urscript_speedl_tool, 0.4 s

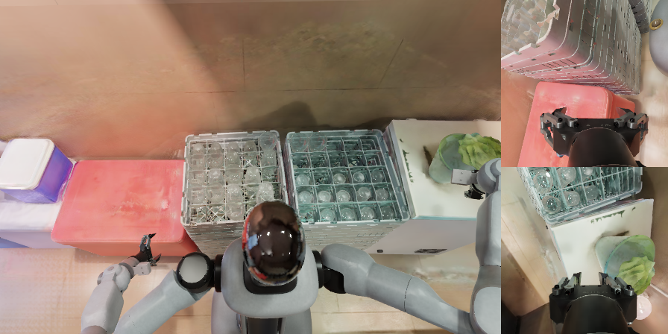R 750 898 399, 40 86 30, 21 -41 89, 37. L -432 1307 299, 21 76 61, 17 59 -79, 101. Camera 1942, 0 88 47, 100 1 0

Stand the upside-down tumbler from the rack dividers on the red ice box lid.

speedl(in_tool([0.000, 0.000, 0.000, 0.00, 0.00, 0.00]), a=5) # right
rq_move(158) # right
speedl(in_tool([0.167, -0.192, -0.082, -0.28, 0.16, -0.24]), a=5) # left
rq_move(0) # left
